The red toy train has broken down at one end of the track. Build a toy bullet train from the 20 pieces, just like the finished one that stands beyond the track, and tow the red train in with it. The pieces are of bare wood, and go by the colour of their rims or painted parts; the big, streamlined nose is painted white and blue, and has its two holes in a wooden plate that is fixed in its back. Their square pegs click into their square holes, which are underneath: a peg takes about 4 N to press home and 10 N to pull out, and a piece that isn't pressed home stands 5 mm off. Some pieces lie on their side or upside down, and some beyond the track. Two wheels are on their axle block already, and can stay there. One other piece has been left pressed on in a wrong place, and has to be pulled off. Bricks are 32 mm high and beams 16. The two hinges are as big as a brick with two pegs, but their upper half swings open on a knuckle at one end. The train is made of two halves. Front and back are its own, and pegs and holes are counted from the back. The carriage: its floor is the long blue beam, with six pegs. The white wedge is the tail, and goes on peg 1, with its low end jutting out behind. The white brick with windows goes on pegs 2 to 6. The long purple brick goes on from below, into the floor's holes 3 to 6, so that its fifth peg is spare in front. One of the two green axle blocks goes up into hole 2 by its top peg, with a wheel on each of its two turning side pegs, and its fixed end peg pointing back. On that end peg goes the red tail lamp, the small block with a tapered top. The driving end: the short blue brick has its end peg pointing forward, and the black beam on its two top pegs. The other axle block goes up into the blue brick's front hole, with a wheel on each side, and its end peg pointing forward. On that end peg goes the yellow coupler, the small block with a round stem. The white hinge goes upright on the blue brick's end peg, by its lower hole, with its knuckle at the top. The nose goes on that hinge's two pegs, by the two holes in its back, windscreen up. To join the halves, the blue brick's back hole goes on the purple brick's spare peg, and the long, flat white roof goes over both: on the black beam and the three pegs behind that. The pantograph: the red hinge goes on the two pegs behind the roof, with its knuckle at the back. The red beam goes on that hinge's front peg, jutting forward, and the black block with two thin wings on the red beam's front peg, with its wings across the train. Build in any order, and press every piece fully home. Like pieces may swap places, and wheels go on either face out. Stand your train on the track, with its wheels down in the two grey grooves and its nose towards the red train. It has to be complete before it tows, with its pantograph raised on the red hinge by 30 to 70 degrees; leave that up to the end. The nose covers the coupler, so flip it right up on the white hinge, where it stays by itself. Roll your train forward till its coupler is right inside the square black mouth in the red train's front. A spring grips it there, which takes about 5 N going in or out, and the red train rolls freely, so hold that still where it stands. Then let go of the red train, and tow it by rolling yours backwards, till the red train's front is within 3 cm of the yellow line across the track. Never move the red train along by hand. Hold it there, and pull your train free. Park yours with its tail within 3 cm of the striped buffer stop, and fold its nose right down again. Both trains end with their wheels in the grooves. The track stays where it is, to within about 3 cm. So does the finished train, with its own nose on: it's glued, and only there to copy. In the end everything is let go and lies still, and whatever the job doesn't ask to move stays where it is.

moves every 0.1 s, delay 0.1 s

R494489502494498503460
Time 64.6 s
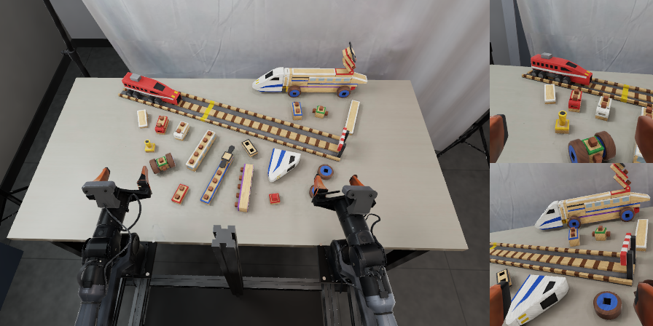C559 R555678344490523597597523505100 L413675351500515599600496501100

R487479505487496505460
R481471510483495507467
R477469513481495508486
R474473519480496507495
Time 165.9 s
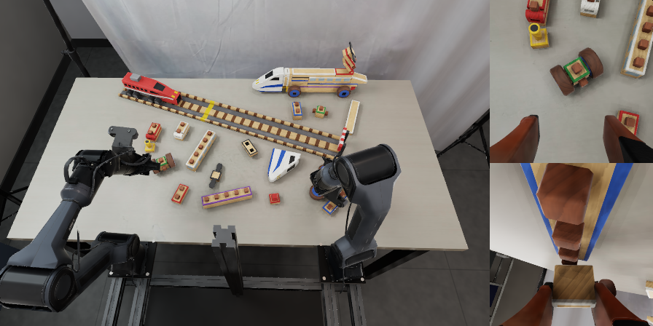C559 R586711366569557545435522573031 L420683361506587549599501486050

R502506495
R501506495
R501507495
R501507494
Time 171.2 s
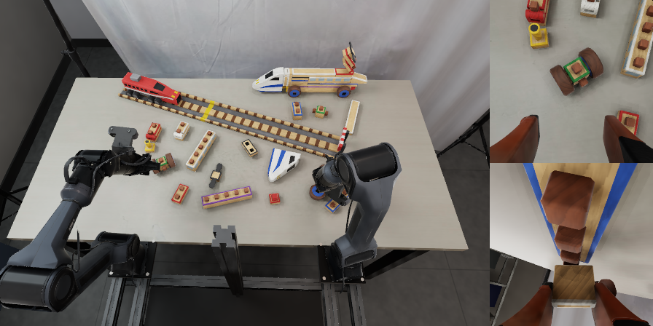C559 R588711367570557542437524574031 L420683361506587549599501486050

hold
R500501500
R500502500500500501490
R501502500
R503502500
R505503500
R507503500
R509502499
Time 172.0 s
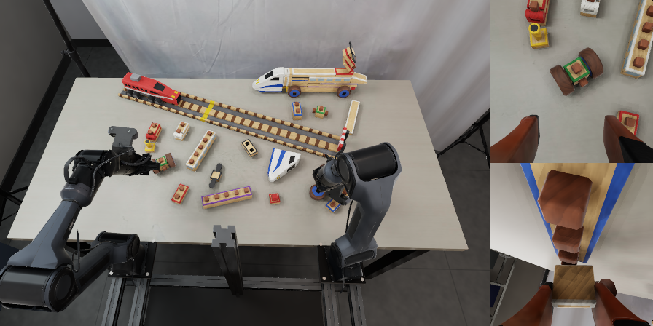C559 R588711367570557543436524573031 L420683361506587549599501486050

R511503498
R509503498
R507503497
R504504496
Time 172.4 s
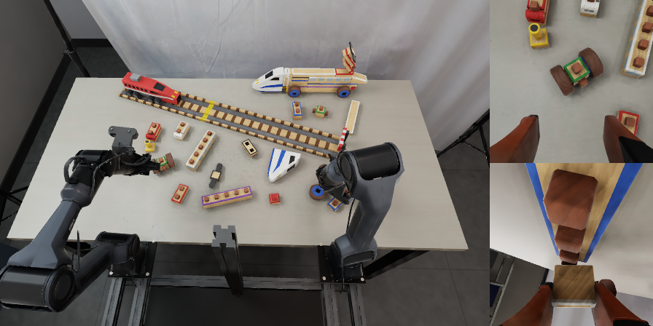C559 R590711368570557543436524573031 L420683361506587549599501486050

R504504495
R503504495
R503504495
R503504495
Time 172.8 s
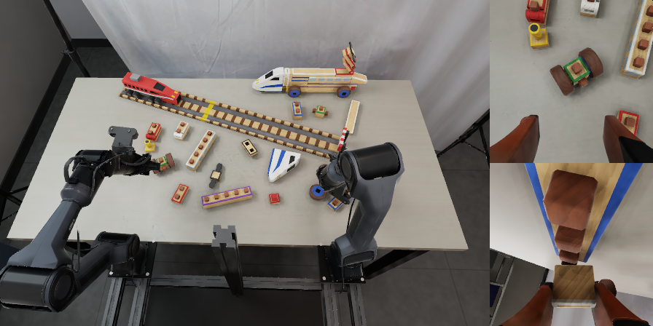C559 R591711368570557543436523573031 L420683361506587549599501486050

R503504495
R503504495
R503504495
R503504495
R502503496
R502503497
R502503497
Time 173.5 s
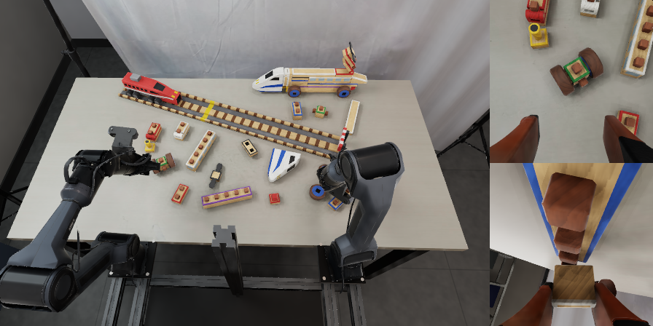C559 R591711368570557543436523573031 L420683361506587549599501486050

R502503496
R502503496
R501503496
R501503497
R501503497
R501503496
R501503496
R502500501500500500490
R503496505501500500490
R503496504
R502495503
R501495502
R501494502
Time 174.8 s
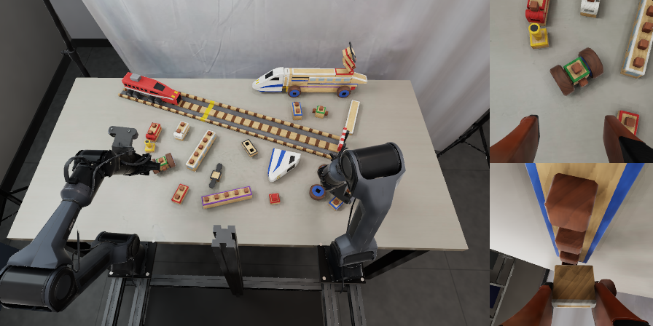C559 R592711369570557543436523573031 L420683361506587549599501486050

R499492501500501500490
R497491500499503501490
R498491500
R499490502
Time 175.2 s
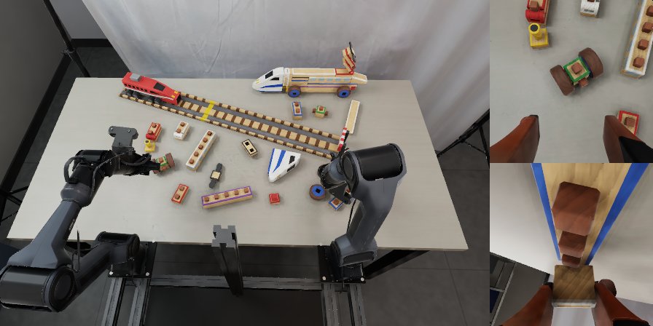C559 R591712367569561540437524573031 L420683361506587549599501486050

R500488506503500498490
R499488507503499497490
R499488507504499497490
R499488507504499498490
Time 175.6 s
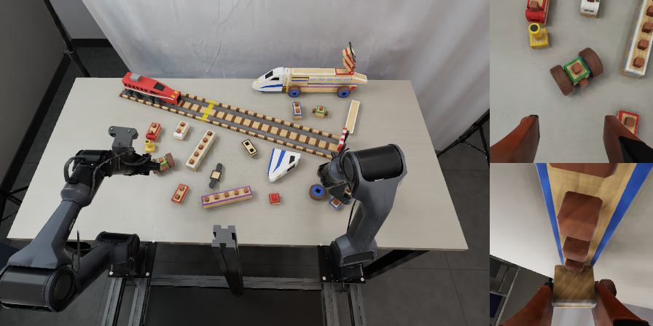C559 R591712367569562538437525574031 L420683361506587549599501486050

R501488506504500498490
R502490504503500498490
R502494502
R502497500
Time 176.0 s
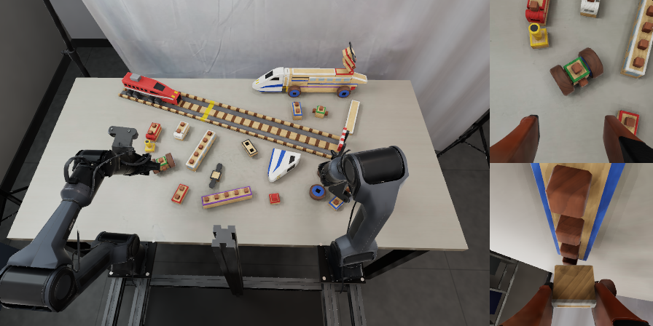C559 R591710368569560540437523574031 L420683361506587549599501486050

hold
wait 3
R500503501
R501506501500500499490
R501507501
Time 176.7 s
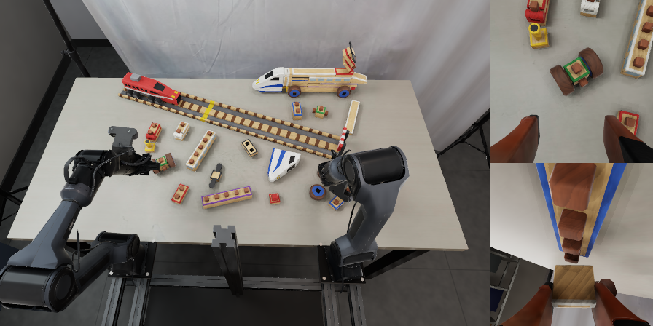C559 R591709368570559540437523574031 L420683361506587549599501486050

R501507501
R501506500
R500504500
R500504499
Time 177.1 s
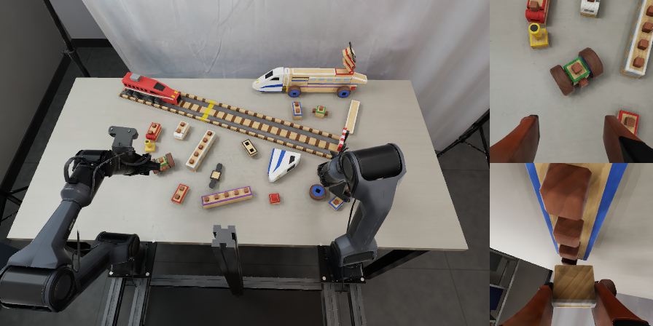C559 R591710369570558541437524574031 L420683361506587549599501486050

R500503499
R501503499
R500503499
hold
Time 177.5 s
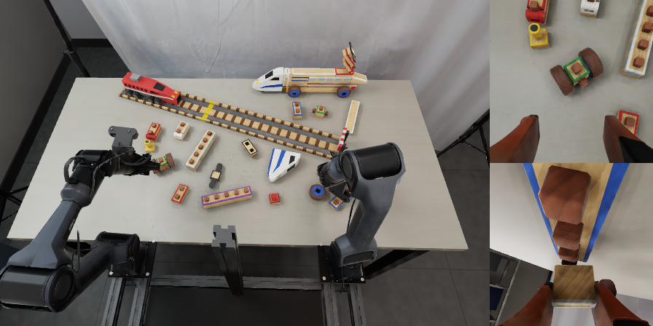C559 R592711369570558541437524574031 L420683361506587549599501486050

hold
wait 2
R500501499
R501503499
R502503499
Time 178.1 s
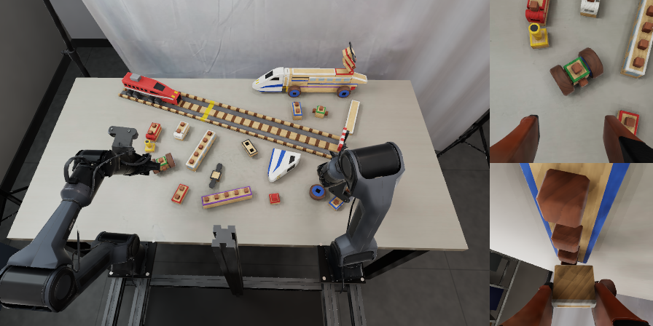C559 R592711369570558541438524574031 L420683361506587549599501486050

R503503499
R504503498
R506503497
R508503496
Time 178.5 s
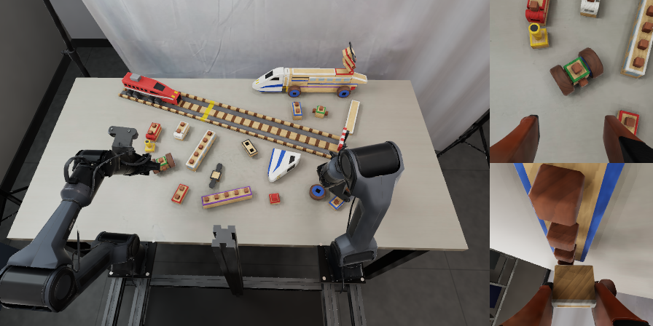C559 R592711370570557542437524574031 L420683361506587549599501486050

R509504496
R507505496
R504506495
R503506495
